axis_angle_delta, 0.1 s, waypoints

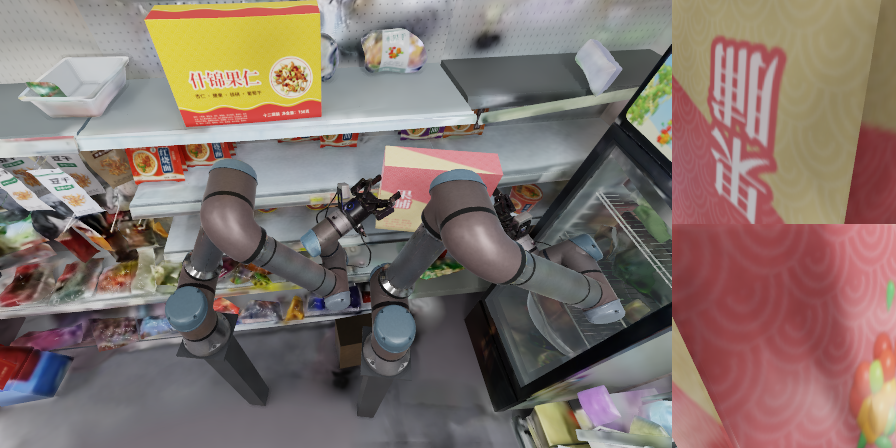R 363 -540 186, 74 53 42, -65 71 25, 88. L 363 -269 175, 59 -74 33, 79 61 -4, 88. Camera -369 -174 851, 64 6 -77, 10 -100 0

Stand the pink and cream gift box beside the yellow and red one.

right position: 0.6 0.8 7.9; rotation: -0.62 0.45 0.65 2.2; gripper: 8.7
left position: -0.3 0.1 7.9; rotation: -0.04 -0.13 -0.99 0.7; gripper: 8.7
